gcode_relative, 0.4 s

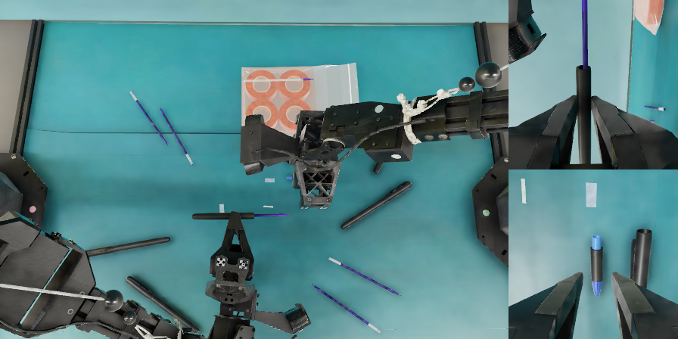R 68 -74 30, 1 12 -99, 100 2 1, 20. L -31 33 103, 99 -10 1, 1 3 -100, 9. Camera -167 7 801, 30 0 -95, 1 -100 0

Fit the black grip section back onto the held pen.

T1 G91 G1 X-0.1 Y1.4 Z-8.4 A-0.1 B0.0 C0.1 S20.4
T2 G91 G1 X0.0 Y0.0 Z0.0 A0.0 B0.0 C0.0 S0.0
